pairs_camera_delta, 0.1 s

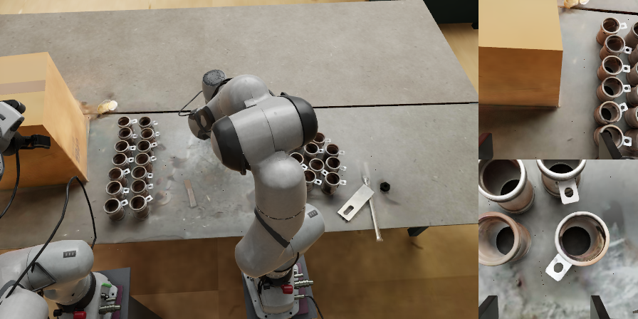R -65 -123 1345, 4 36 93, 99 11 -8, 78. L -604 -35 984, -6 9 99, 99 -13 7, 88. Camera 1193, 0 -54 -84

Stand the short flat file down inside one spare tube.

R: position x=-20 y=+34 z=-12 rotation rx=-3.8 ry=-1.8 rz=-3.5 grip=-3
